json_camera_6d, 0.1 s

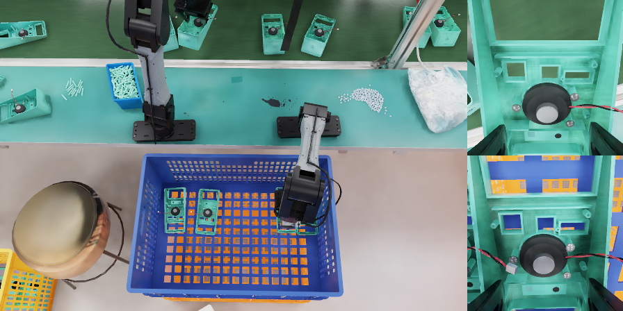R 200 188 1371, 0 40 92, -100 -1 1, 58. L -122 -444 1204, 4 32 94, 95 29 -14, 58. Camera 1057, -2 -40 -92
{"right": {"position": [0.200, 0.188, 1.371], "rotation": [-0.015, 0.915, -0.402, -1.000, -0.012, 0.009], "gripper": 0.058}, "left": {"position": [-0.122, -0.444, 1.204], "rotation": [0.323, -0.899, 0.294, 0.945, 0.293, -0.144], "gripper": 0.058}}

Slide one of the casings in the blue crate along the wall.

{"right": {"position": [0.204, 0.182, 1.374], "rotation": [-0.020, 0.922, -0.387, -1.000, -0.010, 0.028], "gripper": 0.070}, "left": {"position": [-0.122, -0.444, 1.204], "rotation": [0.323, -0.899, 0.294, 0.945, 0.293, -0.144], "gripper": 0.070}}
